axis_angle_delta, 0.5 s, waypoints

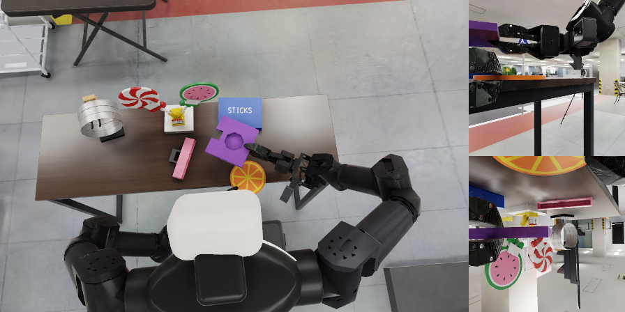R 424 -103 115, 49 87 0, 0 0 100, 15. L 298 -48 21, 59 -80 0, 0 0 -100, 7. Camera 38 -32 1269, 30 -2 -95, -11 -99 -1

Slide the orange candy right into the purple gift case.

right position: 0.0 0.0 0.0; rotation: -0.60 0.13 0.79 0.1; gripper: 0.0
left position: 0.0 3.6 3.8; rotation: 0.02 0.05 -1.00 5.4; gripper: 0.0
